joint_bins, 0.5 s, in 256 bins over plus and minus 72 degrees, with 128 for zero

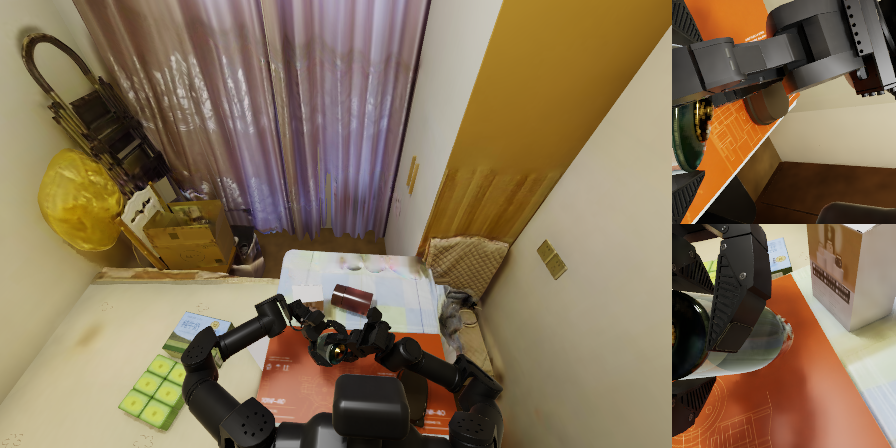R joints -39 -35 57 -129 -148 -8 -69, 327 87 156, 7 64 -76, -35 -70 -62, 76. L joints -67 59 -82 -105 40 -5 -69, 306 51 172, -41 -75 -53, -84 53 -9, 102. Camera -58 56 1237, 70 4 -72, 6 -100 0

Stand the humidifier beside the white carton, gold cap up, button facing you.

128 128 128 128 128 128 128 85 128 128 128 128 128 128 128 255
